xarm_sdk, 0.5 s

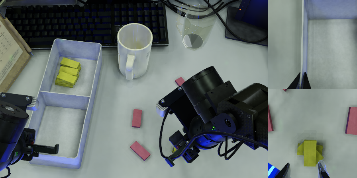R 252 -146 67, 19 17 -97, 64 -77 -1, 34. L 260 189 60, 56 -8 -83, -14 -99 0, 2. Camera -5 -5 711, 51 -4 -86, -1 -100 4
right.set_servo_cartesian([252.2, -146.2, 66.9, -179.4, -14.9, 39.4])
right.set_gripper_position(322)
left.set_servo_cartesian([260.3, 188.6, 59.7, 179.8, -34.3, -7.7])
left.set_gripper_position(20)

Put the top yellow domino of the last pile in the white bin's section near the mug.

right.set_servo_cartesian([247.9, -158.1, 60.1, -179.9, -13.8, 38.2])
right.set_gripper_position(332)
left.set_servo_cartesian([260.2, 188.7, 59.7, 179.9, -34.3, -7.9])
left.set_gripper_position(3)
